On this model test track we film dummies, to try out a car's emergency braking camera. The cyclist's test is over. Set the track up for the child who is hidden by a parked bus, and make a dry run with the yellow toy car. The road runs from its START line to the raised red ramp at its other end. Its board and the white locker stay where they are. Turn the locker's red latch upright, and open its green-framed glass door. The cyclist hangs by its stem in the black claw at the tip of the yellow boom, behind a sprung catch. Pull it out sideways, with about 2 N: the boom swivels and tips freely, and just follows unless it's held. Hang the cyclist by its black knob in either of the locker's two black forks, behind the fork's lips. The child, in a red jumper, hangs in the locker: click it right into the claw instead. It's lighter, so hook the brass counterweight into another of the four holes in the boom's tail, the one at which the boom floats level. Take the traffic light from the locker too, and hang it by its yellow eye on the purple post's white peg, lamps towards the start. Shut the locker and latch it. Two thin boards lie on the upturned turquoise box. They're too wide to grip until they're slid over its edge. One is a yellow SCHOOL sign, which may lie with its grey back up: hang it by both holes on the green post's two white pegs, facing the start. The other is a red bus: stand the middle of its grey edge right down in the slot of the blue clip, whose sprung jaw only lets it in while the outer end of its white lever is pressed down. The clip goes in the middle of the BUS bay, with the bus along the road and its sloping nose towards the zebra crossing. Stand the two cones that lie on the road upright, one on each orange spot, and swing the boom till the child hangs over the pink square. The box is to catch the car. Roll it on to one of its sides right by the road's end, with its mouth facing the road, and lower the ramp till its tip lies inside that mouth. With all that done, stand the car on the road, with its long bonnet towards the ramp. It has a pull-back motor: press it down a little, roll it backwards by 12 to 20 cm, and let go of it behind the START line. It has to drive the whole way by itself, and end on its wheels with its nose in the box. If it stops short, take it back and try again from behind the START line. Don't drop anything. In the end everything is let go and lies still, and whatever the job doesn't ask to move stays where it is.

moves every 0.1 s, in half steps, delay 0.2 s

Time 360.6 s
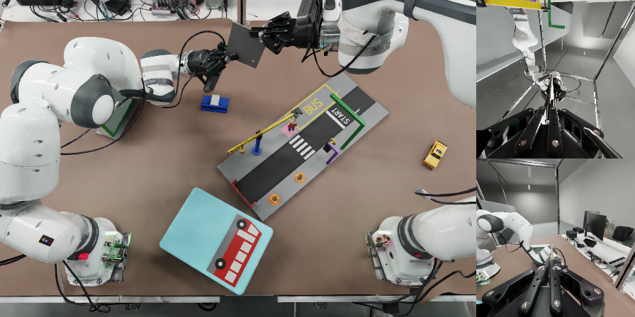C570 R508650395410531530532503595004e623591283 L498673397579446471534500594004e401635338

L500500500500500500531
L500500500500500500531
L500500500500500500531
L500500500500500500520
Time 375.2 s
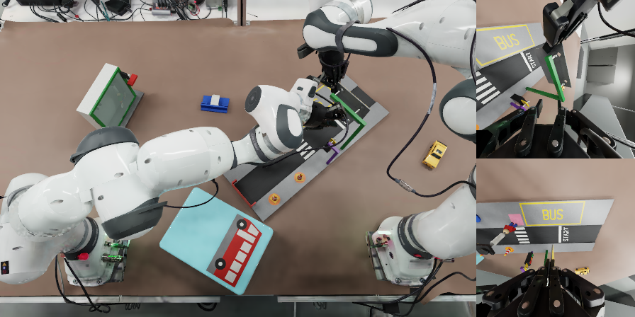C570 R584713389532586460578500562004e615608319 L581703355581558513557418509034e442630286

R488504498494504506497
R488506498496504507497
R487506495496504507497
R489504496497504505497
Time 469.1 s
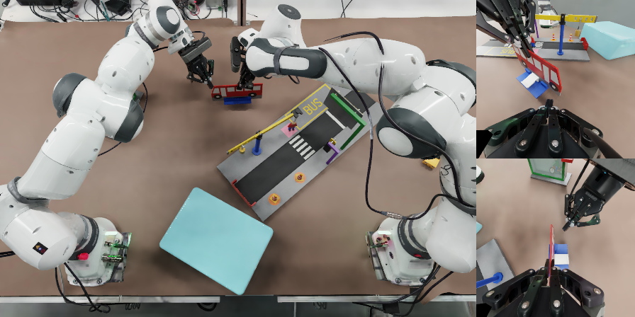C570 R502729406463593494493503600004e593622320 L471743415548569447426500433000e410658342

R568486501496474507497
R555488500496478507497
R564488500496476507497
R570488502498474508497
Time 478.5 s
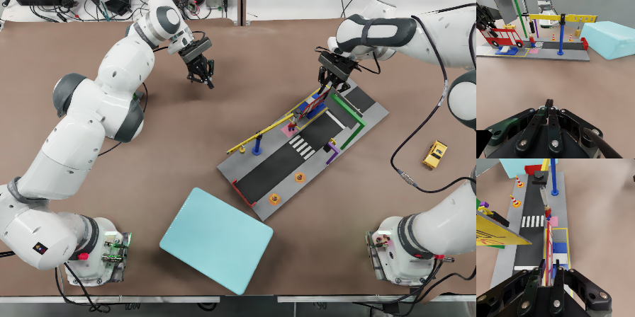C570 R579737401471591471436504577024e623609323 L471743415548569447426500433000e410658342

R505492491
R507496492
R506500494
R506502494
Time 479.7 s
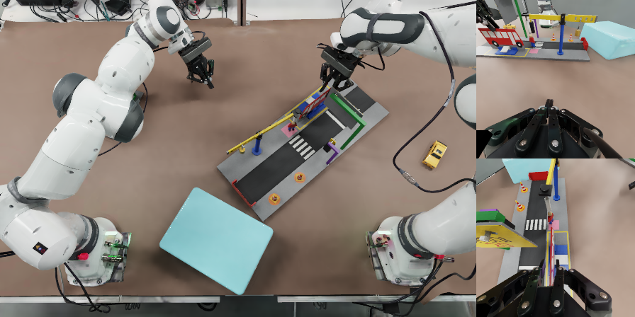C570 R580729399470591470436504576024e624606319 L471743415548569447426500433000e410658342

R478398579
R472418576497504496500
R472440569497504496500
R480476553497504496500
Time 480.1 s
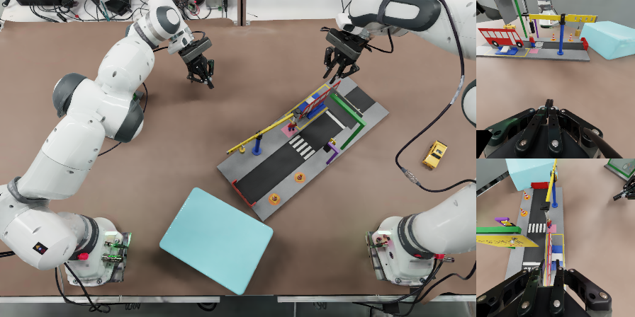C570 R579712406470591471435503576024e625605318 L471743415548569447426500433000e410658342

R487504541498504495500
R492520532497504494500
R493522526496504495500
R492518523496502495500
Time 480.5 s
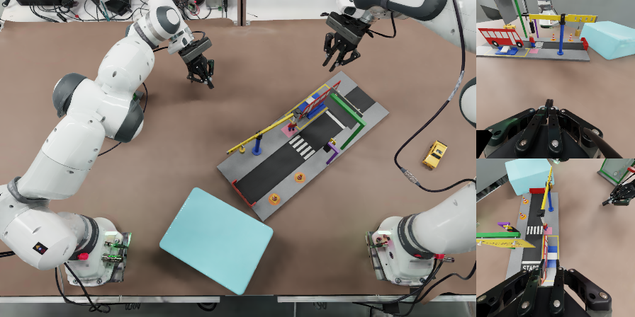C570 R577707410469591471436503577024e625606319 L471743415548569447426500433000e410658342

R492514523
R492510523
R494506519
R496500511
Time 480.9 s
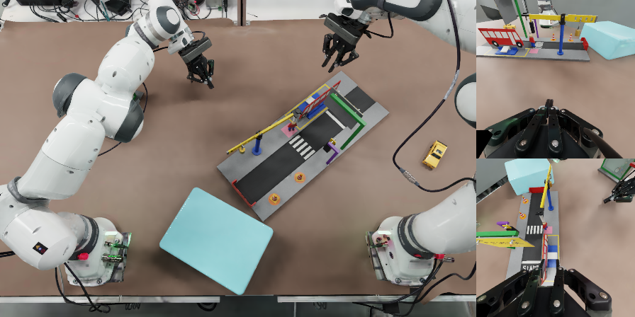C570 R577709411471591470436505577024e624608321 L471743415548569447426500433000e410658342

R497496505
R500494500
R500494496
R501496494
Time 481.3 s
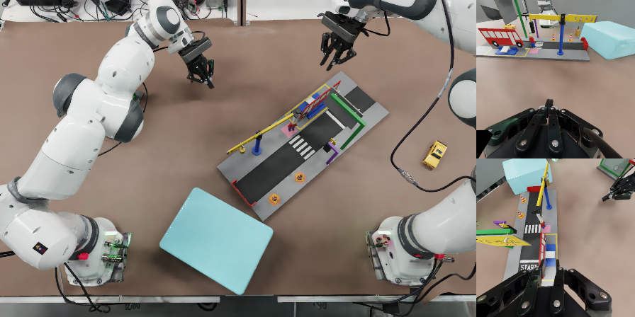C570 R576710413471591469437505577024e624610323 L471743415548569447426500433000e410658342

R501498494
R501498494
R501498494
R501498494
R501498494
R501498494
R488494475502496492476 L498486492502492505500
R476488457502494483476 L494472481502484508500
R460482435503490474477 L493458471504474514500
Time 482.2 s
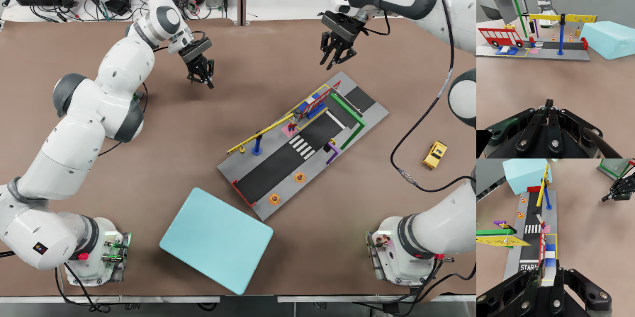C570 R576710413472591470436506577024e623609322 L471743415548569447426500433000e411657342

R449476422503486470492 L493442455503468515500
R457478429503488474500 L495438447502470513500
R462476432503488474500 L491436436500470512500
R470474434504486475500 L486440433500468512500
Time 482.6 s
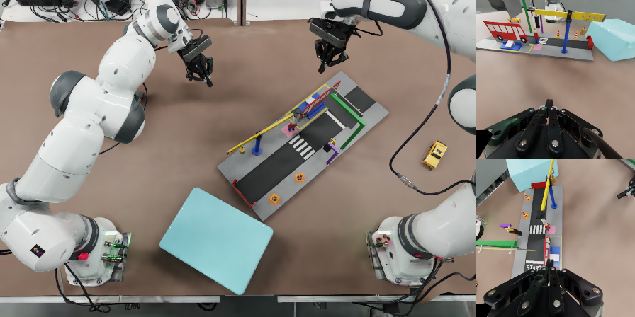C570 R569707404487594469433515572000e619606318 L471739415548575454433498426000e414648337

R469470431505486473500 L480444432502466513500
R465464426508484473500 L477446429501466514500
R472470442507488479500 L478458431500474512500
R474466443510486478500 L477456429500474512500
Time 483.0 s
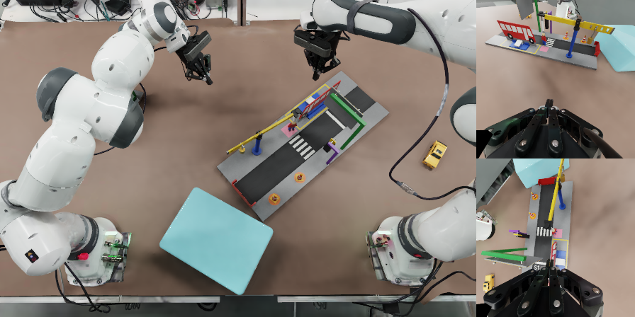C570 R563702394504596471430523567000e616603312 L471731412550578463445496417000e419634327

R479462443511484476500 L474456427501474514500
R477462437513482475500 L470452425502470517500
R470464434515480476500 L471446420502470517500
R469470431516480479500 L472444417502470517500
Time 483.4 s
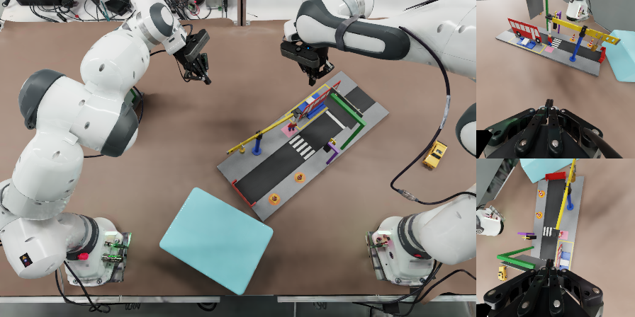C570 R558696385519596478428529563000e613600306 L470724408549582472457495410000e420623317

R471476432518478480500 L472444414501470514500
R474486436519478481500 L472446414501470514500
R476492439518478483500 L470450413501470514500
R476498439519478485500 L470450413501470514500
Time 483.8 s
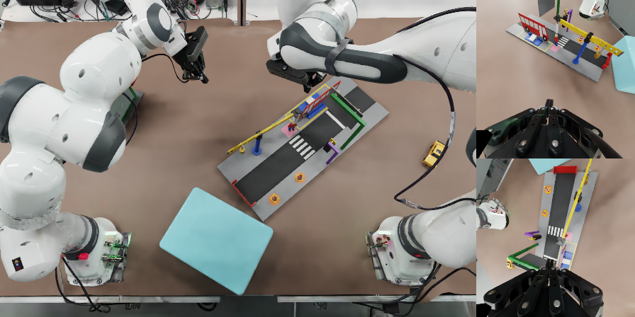C570 R552691375532594490424532557000e612598299 L468715403546587482472495404000e418613306

R473502440521476486500 L473452412500470513500
R470504438522474489500 L474452410500470513500
R466504433525472491500 L475452409500470512500
R465504431526470494500 L476454410499470511500
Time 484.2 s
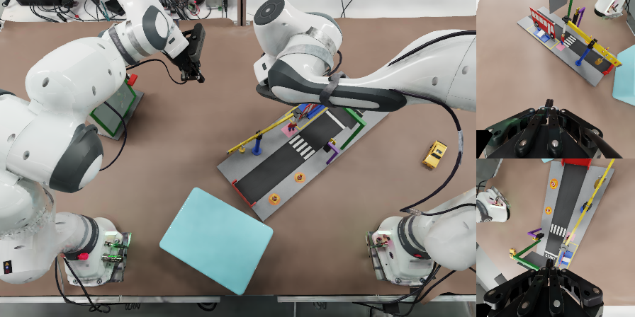C570 R547690366541591504421533551000e611596292 L466707397539592493489497401000e411603295

R465504431525468496500 L480458407498470508500
R467502432524468497500 L481466405495470509500
R467502434523468499500 L485474403494470506500
R468502433522468501500 L495486397490472501500
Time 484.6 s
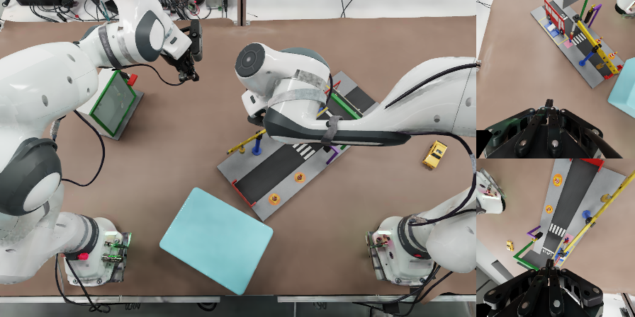C570 R541691355543587523415531542000e612594286 L461696392527596505509503400000e398595288

R469502431521468503500 L505494395487474495500
R468502425520466504500 L509496400487476495500
R467502423520464504500 L505494412489476499500
R469500419519464506500 L499502418490476506500
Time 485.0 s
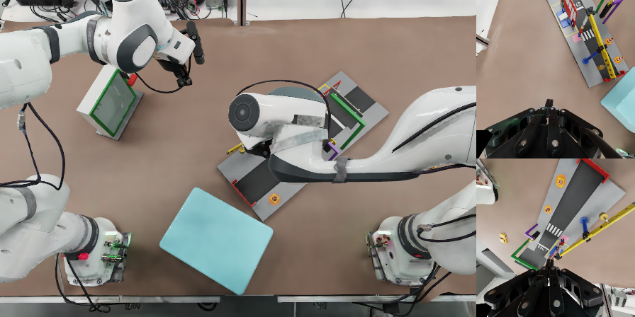C570 R535691344539583540409527531000e615592279 L459693384520598507529501404000e378591290

R472500418519464508500 L496506420491476509500
R473498419516464509500 L493510421492478511500
R477498421516464509500 L490510422489478512500
R480498423513466509500 L487508423490478510500
